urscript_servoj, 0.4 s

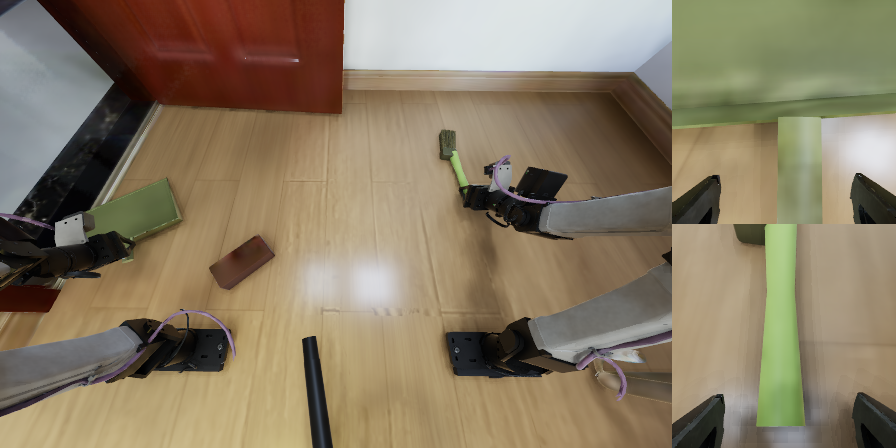R joints -15 109 41 28 -15 -11, 431 -420 36, 78 6 -62, 6 -100 -2, 62. L joints 53 82 38 -18 13 23, 214 578 66, 44 23 -87, 46 -89 0, 64. Camera 64 3 567, 42 1 -91, 1 -100 0
servoj([-0.2606, 1.9083, 0.7170, 0.4872, -0.2631, -0.1897]) # right
rq_move(78) # right
servoj([0.9334, 1.4369, 0.6621, -0.3208, 0.2185, 0.4007]) # left
rq_move(74) # left

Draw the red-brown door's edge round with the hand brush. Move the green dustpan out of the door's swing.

servoj([-0.2406, 1.9975, 0.7515, 0.5812, -0.2478, -0.1760]) # right
rq_move(82) # right
servoj([0.9141, 1.5017, 0.6110, -0.2107, 0.2138, 0.3914]) # left
